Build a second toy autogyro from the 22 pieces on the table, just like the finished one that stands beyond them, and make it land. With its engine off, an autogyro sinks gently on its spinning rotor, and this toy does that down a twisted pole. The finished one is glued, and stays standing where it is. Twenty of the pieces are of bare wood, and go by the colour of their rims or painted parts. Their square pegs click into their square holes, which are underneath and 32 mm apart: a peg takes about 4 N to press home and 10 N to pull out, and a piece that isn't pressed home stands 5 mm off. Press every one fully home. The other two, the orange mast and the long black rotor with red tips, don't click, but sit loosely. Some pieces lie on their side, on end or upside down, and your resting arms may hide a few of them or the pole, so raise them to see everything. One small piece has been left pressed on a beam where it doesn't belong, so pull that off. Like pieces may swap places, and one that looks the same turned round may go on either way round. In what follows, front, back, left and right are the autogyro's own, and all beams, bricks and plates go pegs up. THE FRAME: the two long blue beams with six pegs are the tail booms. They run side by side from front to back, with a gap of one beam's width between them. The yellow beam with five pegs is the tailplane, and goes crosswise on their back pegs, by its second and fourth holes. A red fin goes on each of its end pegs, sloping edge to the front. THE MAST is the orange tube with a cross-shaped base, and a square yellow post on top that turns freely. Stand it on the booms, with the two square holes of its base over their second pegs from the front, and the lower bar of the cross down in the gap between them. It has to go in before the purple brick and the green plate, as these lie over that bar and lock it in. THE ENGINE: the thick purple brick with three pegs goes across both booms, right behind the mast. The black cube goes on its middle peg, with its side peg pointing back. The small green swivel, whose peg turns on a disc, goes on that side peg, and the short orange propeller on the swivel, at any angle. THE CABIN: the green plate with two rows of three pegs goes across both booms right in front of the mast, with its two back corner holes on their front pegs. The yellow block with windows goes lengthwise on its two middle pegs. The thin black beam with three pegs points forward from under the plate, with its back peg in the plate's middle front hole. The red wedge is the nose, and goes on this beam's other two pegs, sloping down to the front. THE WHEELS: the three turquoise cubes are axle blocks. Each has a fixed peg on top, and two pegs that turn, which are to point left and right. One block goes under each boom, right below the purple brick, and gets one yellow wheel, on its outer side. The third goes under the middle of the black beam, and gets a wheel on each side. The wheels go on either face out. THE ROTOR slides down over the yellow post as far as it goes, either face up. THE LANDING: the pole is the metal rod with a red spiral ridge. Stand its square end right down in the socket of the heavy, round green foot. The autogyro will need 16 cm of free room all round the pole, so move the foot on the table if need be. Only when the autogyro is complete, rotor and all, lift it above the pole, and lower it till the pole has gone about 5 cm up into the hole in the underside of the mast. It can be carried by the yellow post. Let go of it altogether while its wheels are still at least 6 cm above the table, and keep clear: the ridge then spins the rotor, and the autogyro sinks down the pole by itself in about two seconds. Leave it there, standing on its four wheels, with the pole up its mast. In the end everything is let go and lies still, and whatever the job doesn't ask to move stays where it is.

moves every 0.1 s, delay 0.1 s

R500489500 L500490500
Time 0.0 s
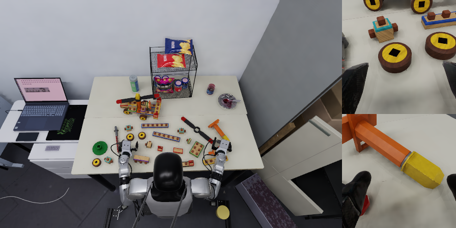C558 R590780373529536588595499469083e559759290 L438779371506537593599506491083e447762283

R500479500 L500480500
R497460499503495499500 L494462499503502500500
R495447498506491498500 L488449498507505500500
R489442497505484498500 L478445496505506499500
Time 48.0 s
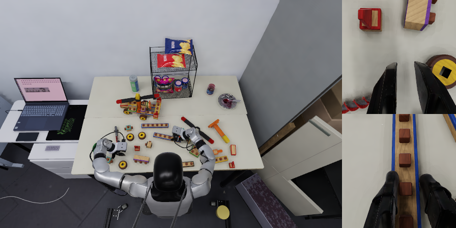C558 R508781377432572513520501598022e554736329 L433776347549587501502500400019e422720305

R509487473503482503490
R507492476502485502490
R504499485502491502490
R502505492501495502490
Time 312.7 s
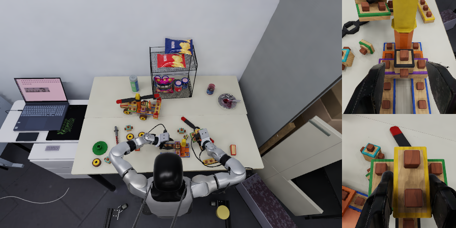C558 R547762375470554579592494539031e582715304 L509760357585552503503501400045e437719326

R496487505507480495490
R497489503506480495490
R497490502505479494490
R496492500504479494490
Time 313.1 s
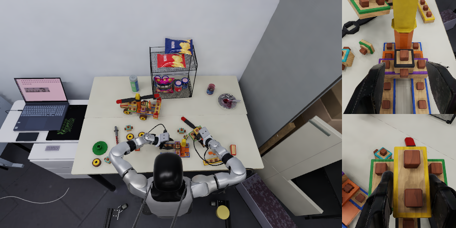C558 R545759376453551572578486561031e582714304 L509760357585552503503501400045e437719326

R496494499503480494490
R494496496501480494490
R495497495501480494490
R494499493499479494490
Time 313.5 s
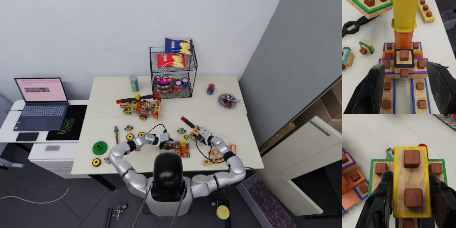C558 R543757375440553560559480578031e582714306 L509760357585552503503501400045e437719326

R495501492498479494490
R494503490497480494490
R495505488496481494490
R494507485494481494490
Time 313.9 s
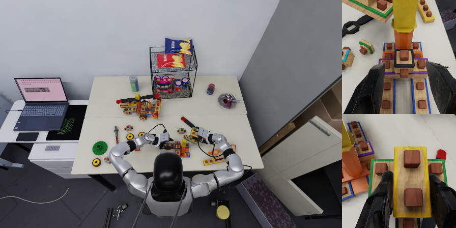C558 R541758371431560540535479591031e580715309 L509760357585552503503501400045e437719326

R494509484493481495490
R494512482491482496490
R494512482491485497490
R496509486493489498490
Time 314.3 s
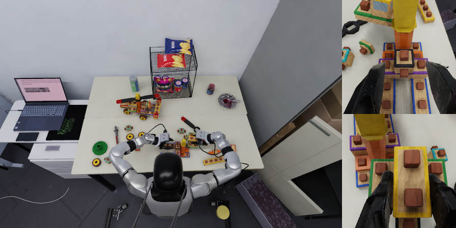C558 R538762365428567517511487598031e579717312 L509760357585552503503501400045e437719326

R497507489494493499490
R497506492495495499490
R497506494496496500490
R498505495497497500490
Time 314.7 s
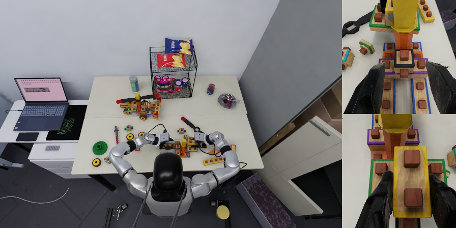C558 R537766360428569505501494600031e578718314 L509760357585552503503501400045e437719326

R498504496497497500490
R498505495496497500490
R498505495496498500490
R499503496498498501490
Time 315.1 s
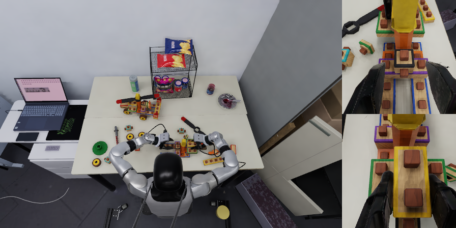C558 R537768358429570499497498600031e577720315 L509760357585552503503501400045e437719326

R499501498
hold
hold
hold
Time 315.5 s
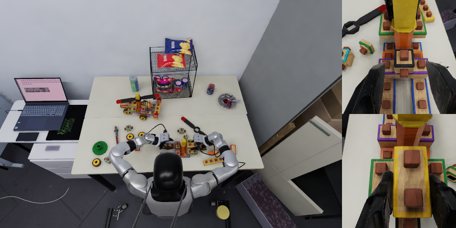C558 R536768358429570497495499600031e577720315 L509760357585552503503501400045e437719326

R497505500
R496509499499501500490
R496510499
R497509499
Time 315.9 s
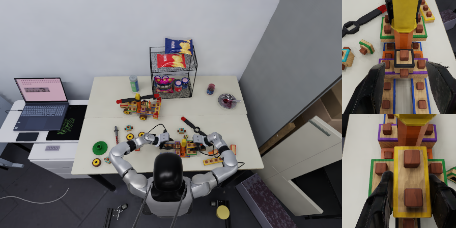C558 R536770357429570497495500600031e577721316 L509760357585552503503501400045e437719326

R497509499
R497509499
R498506500500501500490
R499505500
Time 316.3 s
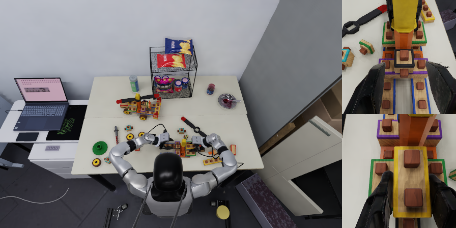C558 R535773357429570497495500600031e576722316 L509760357585552503503501400045e437719326

R499504500
R499504500
R498502500
hold
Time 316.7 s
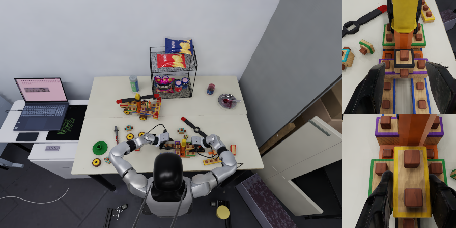C558 R534775357429570497496500600031e576723316 L509760357585552503503501400045e437719326

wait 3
R500501500
R500502500
R500502500
R501503500
R500502500
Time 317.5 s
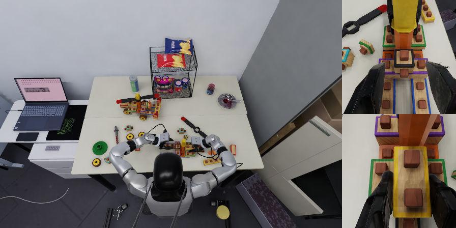C558 R534775357429570497496500600031e576723316 L509760357585552503503501400045e437719326

R499502499
R499503500
R500503501
R501503501
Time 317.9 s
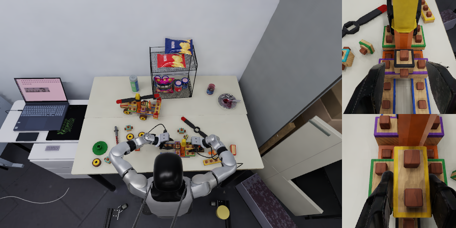C558 R534775357429570498496499600031e576723316 L509760357585552503503501400045e437719326

R502503501
R503503500
R503503500
R502502498
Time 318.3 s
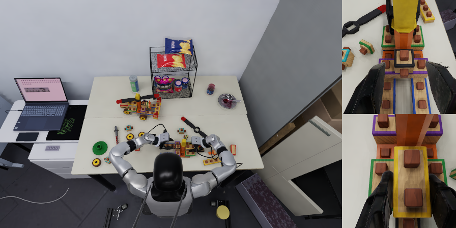C558 R534776357429570498497499600031e576724316 L509760357585552503503501400045e437719326

R501501497
R500501497
R500501497
R500501498
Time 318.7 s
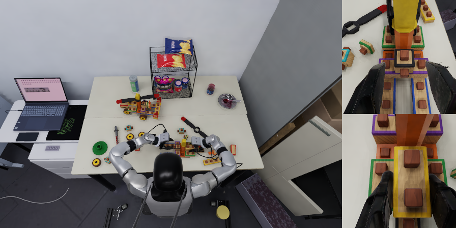C558 R534776357429570498497499600031e576724316 L509760357585552503503501400045e437719326

R499501499
R500502500
R501503500
R501502500
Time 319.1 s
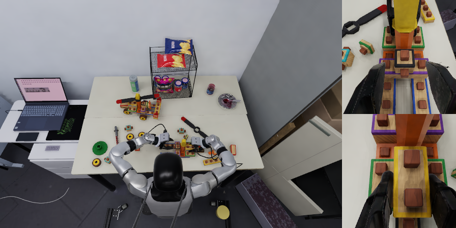C558 R534777357429570498497500600031e576724316 L509760357585552503503501400045e437719326

hold
hold
hold
R500504499499500499490
R501507498498500498490
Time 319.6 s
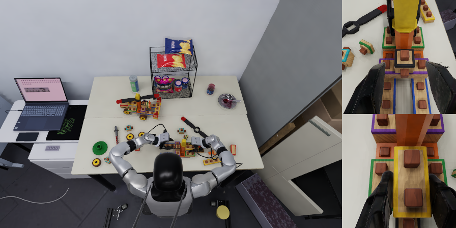C558 R534777357429570498497500600031e575724317 L509760357585552503503501400045e437719326

R501510497497500498490
R501510497497500498490
R502512496497500498490
R502513495496501497490
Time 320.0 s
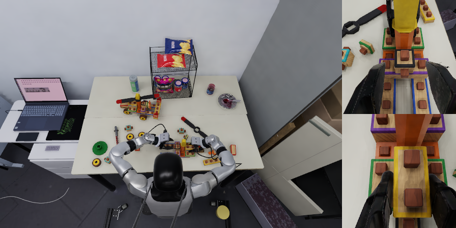C558 R534778357429570497497501600031e575725317 L509760357585552503503501400045e437719326

R502513495496501497490
R502511495496501498490
R502511495496501498490
R502511495496501498490
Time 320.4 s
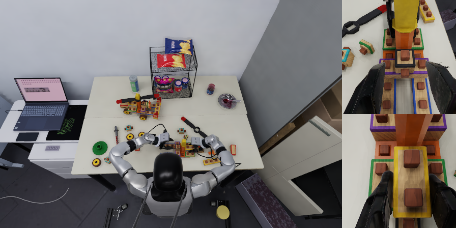C558 R534778357429571497496501600031e575725317 L509760357585552503503501400045e437719326

R502511495496501498490
R502511495496501498490
R502511495496502498490
R502511495496502497490
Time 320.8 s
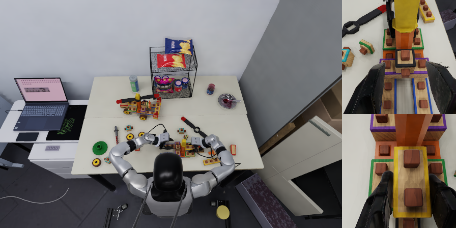C558 R534778357429570496495501600031e574725317 L509760357585552503503501400045e437719326

R502511495496502497490
R502512495496502497490
R502511495497502498490
R502511495497502497490
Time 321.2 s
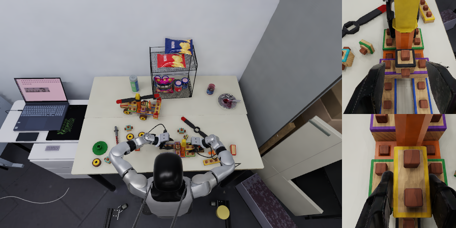C558 R534778357429570496495501600031e574725317 L509760357585552503503501400045e437719326

R502511495497502498490
R502511495496502498490
R502511495496502498490
R502511494496502498490
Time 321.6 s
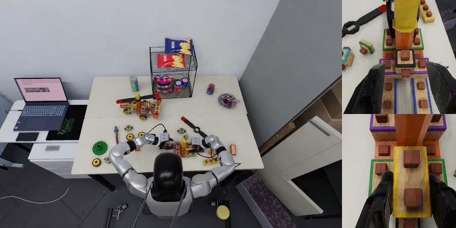C558 R534778357429570496495500600031e575725317 L509760357585552503503501400045e437719326

R502511494496502498490
R502511495496502498490
R502511495496502498490
R502511495496502498490
R502513494495502497490
R503515493495502497490
R503515493495502497490
R503516493494502497490
R503516493494502497490
R503515493495502497490
R503516493495502496490
R503516493495502496490
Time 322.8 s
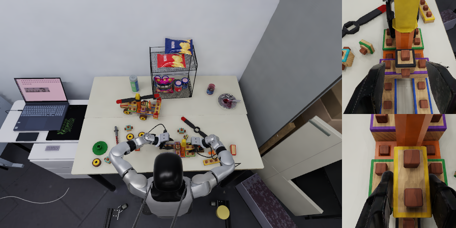C558 R534778357429570496495501600031e574725318 L509760357585552503503501400045e437719326

R503516493495502496490
R503516493495503497490
R503515493495503497490
R503515493495502497490
R503516493495502497490
R503516493495503496490
R503516493495503496490
R502516493495503496490
R503515493495502497490
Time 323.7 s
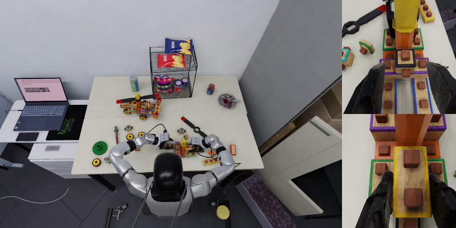C558 R534778357429570496495501600031e574725318 L509760357585552503503501400045e437719326

R503516493495502497490
R503516492495502496490
R503516492494502496490
R503517492494502496490
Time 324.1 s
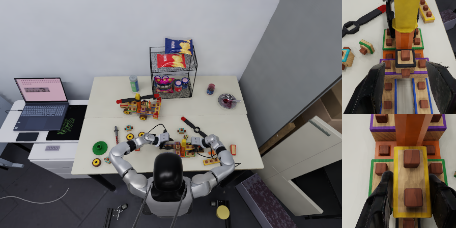C558 R534778357429570496495501600031e574725318 L509760357585552503503501400045e437719326

R504517492494503496490
R503517492494502496490
R503517492494502496490
R503517492494503496490
R503517492494503496490
R503517492494503496490
R504518492495503496490
R504518492495503496490
R504517492494502496490
R503517492494502496490
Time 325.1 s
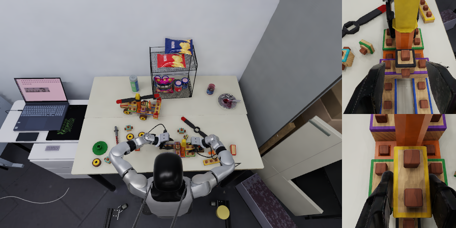C558 R534778357429571496495501600031e574725318 L509760357585552503503501400045e437719326

R503518492494502496490
R503517492495503497490
R504517492495503496490
R503517492495503497490
R503518492494503496490
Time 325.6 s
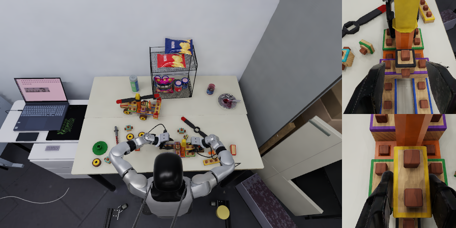C558 R534778357429571496495501600031e574725318 L509760357585552503503501400045e437719326

R504517492494502496490
R504517492494502496490
R503517492494502496490
R503517492495503497490
R503517492495503497490
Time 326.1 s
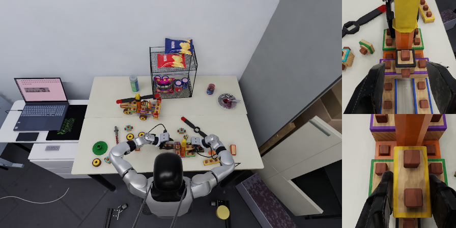C558 R534778357429571495495501600031e574725318 L509760357585552503503501400045e436718326

R502512494497502498490 L486499496
R501507496498502499490 L471498492
R500503497500502499490 L466497488
R500502498500502500490 L466499485
R499500499 L465499485
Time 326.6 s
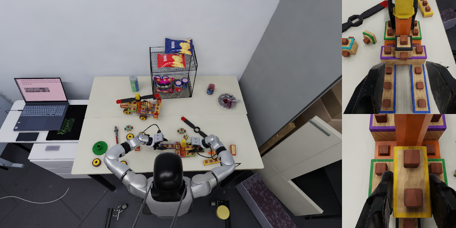C558 R534778357429571497496500600031e575725317 L499759356585552505505501400045e431716320

R500498500500500500490 L466499486
R500499500500500500515 L466499486
R500499500500500500515 L465499486
R500499500500500500512 L465499487
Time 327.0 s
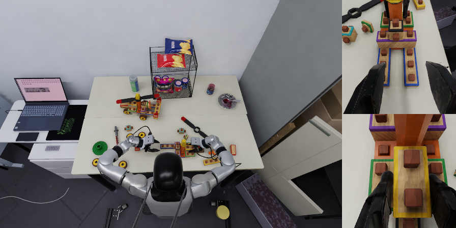C558 R534778357429571497496500600038e575725317 L486757351586552504504501400045e426714312

R504493500 L463499488500501501500
R507486500 L462500488
R508482501 L463500488
R511474499503499499500 L463500489
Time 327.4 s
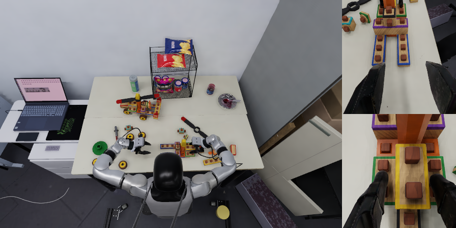C558 R536776357430571497496500600044e576723316 L473756347585552503502502400045e423712306

R516468497505497498500 L462499489
R517464495506495497500 L461499490
R518465493508494495500 L474499493
R522467491509494491500 L487500497
